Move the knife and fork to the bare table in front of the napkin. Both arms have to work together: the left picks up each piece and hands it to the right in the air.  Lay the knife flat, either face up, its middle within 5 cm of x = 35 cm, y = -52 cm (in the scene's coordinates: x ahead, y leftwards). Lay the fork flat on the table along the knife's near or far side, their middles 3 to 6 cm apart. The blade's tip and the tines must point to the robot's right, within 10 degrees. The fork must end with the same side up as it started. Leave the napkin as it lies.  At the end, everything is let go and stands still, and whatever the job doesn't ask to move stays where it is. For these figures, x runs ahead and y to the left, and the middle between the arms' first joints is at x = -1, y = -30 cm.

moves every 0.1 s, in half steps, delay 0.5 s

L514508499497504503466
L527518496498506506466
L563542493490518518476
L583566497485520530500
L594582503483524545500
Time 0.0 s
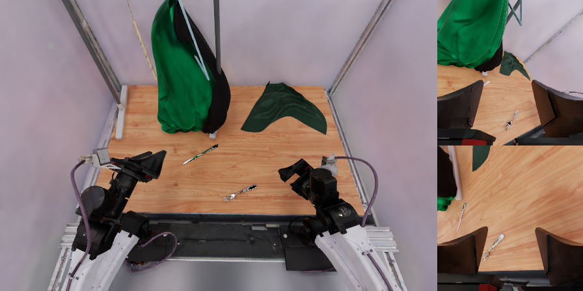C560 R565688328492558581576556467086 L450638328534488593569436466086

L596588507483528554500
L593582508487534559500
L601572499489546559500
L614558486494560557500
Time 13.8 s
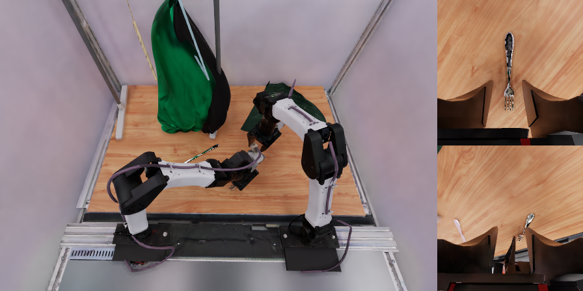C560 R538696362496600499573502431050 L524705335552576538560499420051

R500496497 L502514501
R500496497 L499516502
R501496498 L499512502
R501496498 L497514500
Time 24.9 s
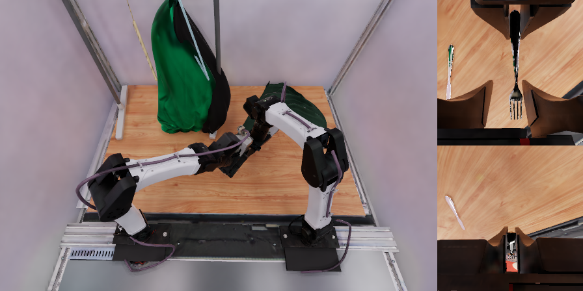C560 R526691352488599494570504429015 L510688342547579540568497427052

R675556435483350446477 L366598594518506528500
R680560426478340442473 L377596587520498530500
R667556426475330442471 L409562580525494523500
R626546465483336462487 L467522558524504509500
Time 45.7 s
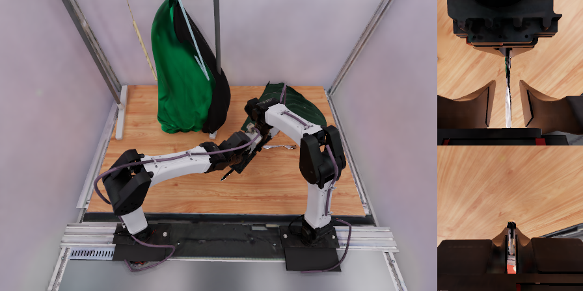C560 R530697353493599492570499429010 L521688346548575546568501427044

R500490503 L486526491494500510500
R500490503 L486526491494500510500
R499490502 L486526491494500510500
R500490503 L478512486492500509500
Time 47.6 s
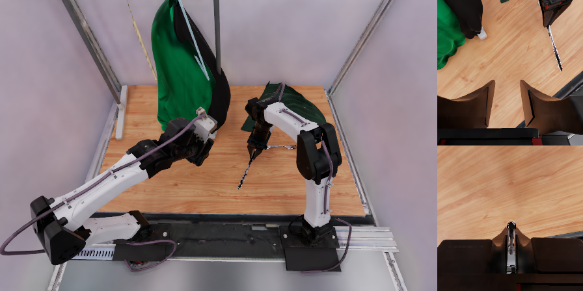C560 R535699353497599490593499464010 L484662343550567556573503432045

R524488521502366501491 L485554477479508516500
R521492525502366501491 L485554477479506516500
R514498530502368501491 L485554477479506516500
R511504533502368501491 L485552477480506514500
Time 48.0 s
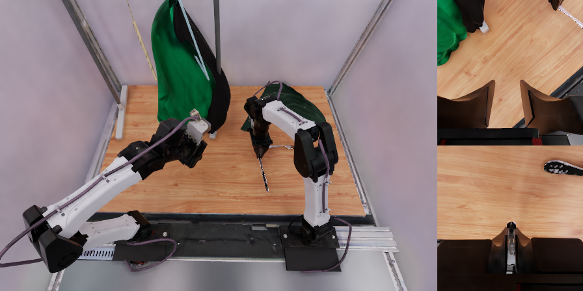C560 R542699355502599490598500520010 L480662341550568553571503430045

R505512531503376503491 L485552477480506514500
R501514530505384504491 L485552477480506514500
R497522529506412505491 L485552477480506514500
R491524532509436508491 L485552477480506514500
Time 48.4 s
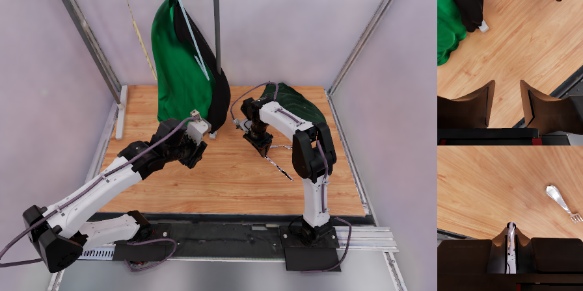C560 R546700357507599492570501572010 L480663341550569553571504429045

R487516531512462507491 L486550480480504514500
R485512527512476507491 L489538485485504511500
R486506520510486506491 L495524490489502507500
R488504514508490506491 L497512495495502503500
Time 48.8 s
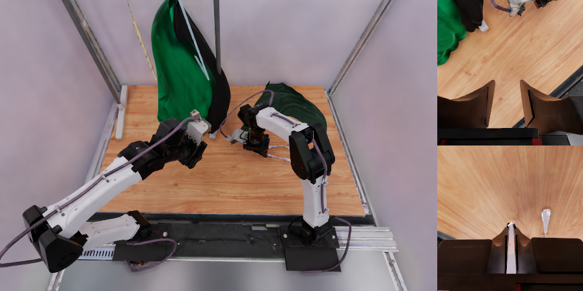C560 R549706358511599492522506597010 L479663341550569553570503429045

R489504509505492504491 L500508497
R491504508505494504491 L498508499
R492506506503494503491 L498508499
R492512504503494503491 L498506499
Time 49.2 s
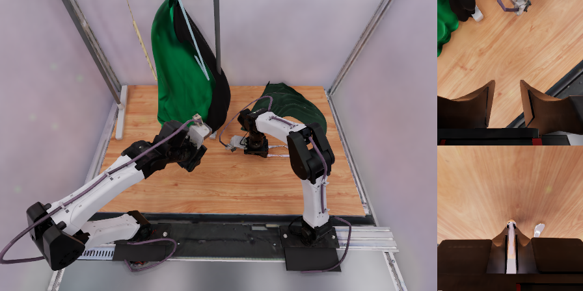C560 R549711361511599495504504600010 L478668338547575547569502428045

R493508502 L498508499
R493504502 L498508499
R492500504 L498506499
R493500502 L498508499
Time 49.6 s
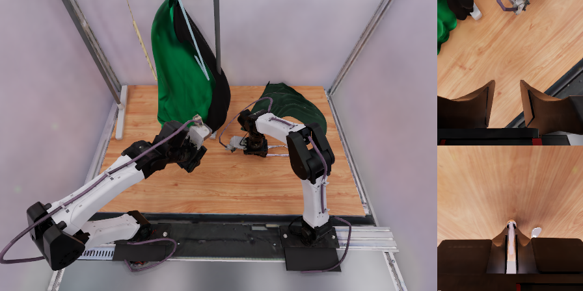C560 R548712362509600497502502600010 L478668338547575546569502427045

R493500502 L498506499
R493500502 L498506499
R493500502 L498506499
R493500502 L500506500
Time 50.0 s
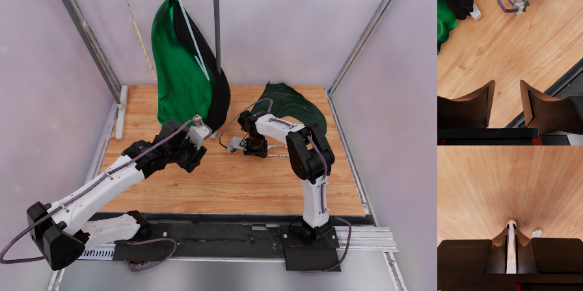C560 R548713362509600498502502600010 L478668338547575546568502427045

R494500500 L500506500
R494500500 L500506500
R494500500 L500506500
R496500499 L500504500
R496500499 L500504500
R496500499
R496500499
R496500499
R496500499
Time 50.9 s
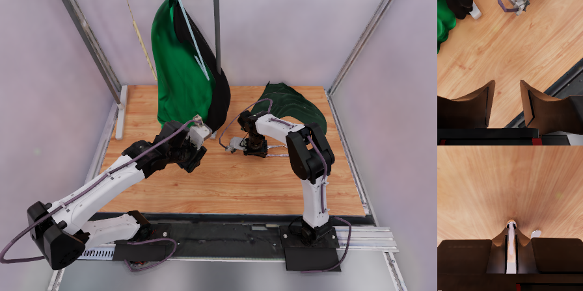C560 R548713362509600498501502600010 L478669338547576546568502427045

R496500499
R496500499
R496500499
hold
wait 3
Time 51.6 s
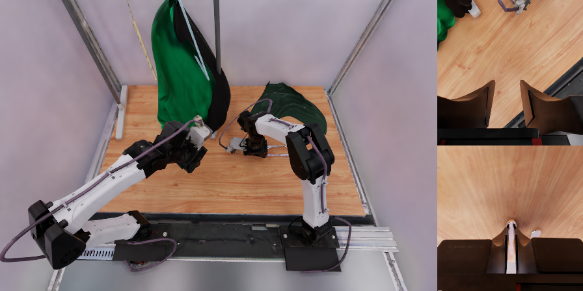C560 R548713362510599498500502600010 L478669338546576545568501427045

hold
R497500500499502502518
R497500500499502502518
R497500500499500502516
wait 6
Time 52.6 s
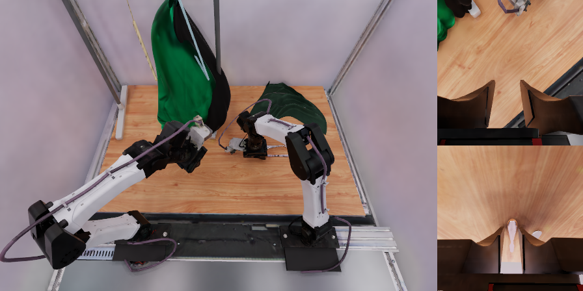C560 R548713361510599498499502600027 L478669338546576545568501427045

R500486503
R500474503
R499434502
R499396502
R501366496
R506350487
R509358476
R512376471
R511410468
R513432469497502495500
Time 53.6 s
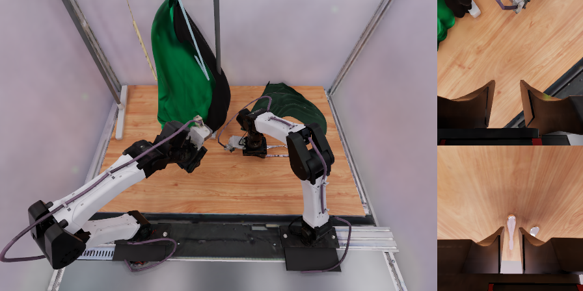C560 R547709362509600497499503600027 L478669338546576545568501427045

R512448476
R510454485
R506456492504504498500
R504458495506504500500
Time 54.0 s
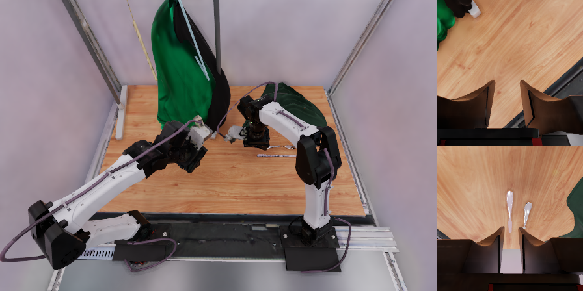C560 R546692362507600499499501600027 L478669338546576545568501427045

R504460495507504501500
R504462495508504499500
R504462495507504498500
R505464497507504498500
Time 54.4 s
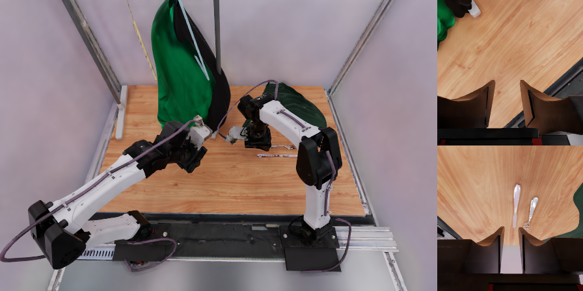C560 R547690359509600496498505600027 L478669338546576545568501427045

R505464497506502500500
R505464497507502498500
R505464497507502498500
R507464495507504498500
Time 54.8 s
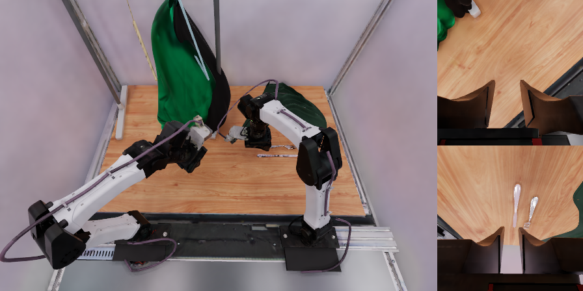C560 R547689359509600496499504600027 L478669338546576545568501427045

R507464495507504498500
R508464496507504498500
R505464497506502500500
R507464495507502498500
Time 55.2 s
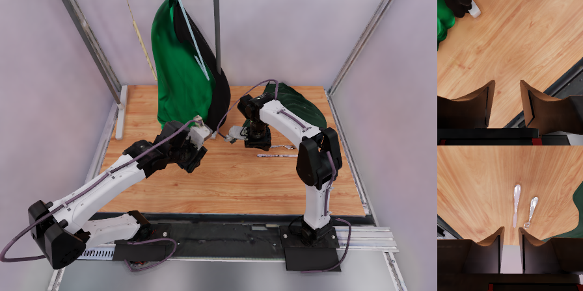C560 R547689359509600496498504600027 L478669338546576545568501427045

R507464495506502500500
R508464496507504498500
R508464496507504498500
R507464495507502498500
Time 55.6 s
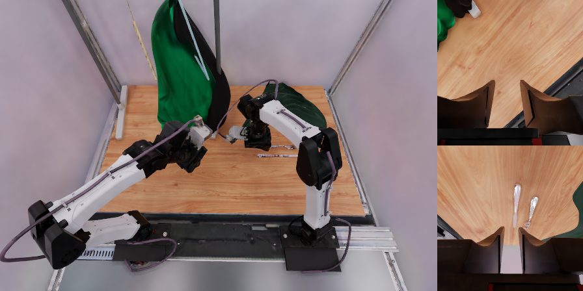C560 R547689359509600496499504600027 L478669338546576545568501427045

R507464495507502498500
R508464496507502498500
R508464496507504498500
R508464496507504498500
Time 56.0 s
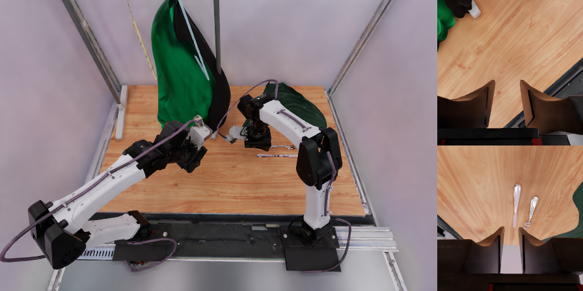C560 R547689359509600496499504600027 L478669338546576545568501427045

R505464497507502498500
R508464496507502498500
R508464496507502498500
R508464496506502500500
R508464496507504498500
R507464495507502498500
R507464495507502498500
R508464496507504498500
R508464496506504500500
R508464496506502500500
R507464495507502498500
done
